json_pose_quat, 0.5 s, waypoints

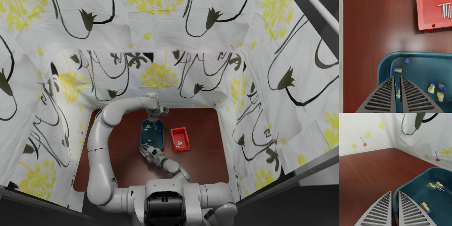R 402 145 62, 63 62 -46, 73 -68 9, 12. L 571 55 90, 11 0 -99, -99 -4 -11, 11. Camera -135 -3 1289, 55 -4 -83, -5 -100 1
{"right": {"position": [0.402, 0.145, 0.062], "rotation": [0.173, -0.774, -0.362, -0.490], "gripper": 0.012}, "left": {"position": [0.571, 0.055, 0.090], "rotation": [0.039, -0.721, 0.691, -0.039], "gripper": 0.011}}

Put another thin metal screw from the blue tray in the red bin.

{"right": {"rotation": [0.173, -0.774, -0.363, -0.490], "gripper": 0.008}, "left": {"position": [0.582, 0.073, 0.059], "rotation": [0.046, -0.720, 0.691, -0.042], "gripper": 0.012}}
